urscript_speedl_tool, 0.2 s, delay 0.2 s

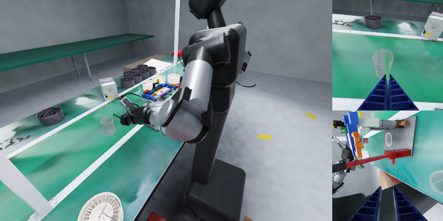R 182 450 999, -54 50 -68, 30 87 40, 24. L -256 493 662, -81 35 47, 47 -10 88, 6. Camera 644, 0 56 83, 100 0 0

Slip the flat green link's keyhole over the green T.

speedl(in_tool([-0.001, 0.000, 0.001, 0.00, -0.01, 0.00]), a=5) # right
rq_move(197) # right
speedl(in_tool([0.078, 0.087, -0.006, -0.64, -0.02, 0.28]), a=5) # left
rq_move(255) # left
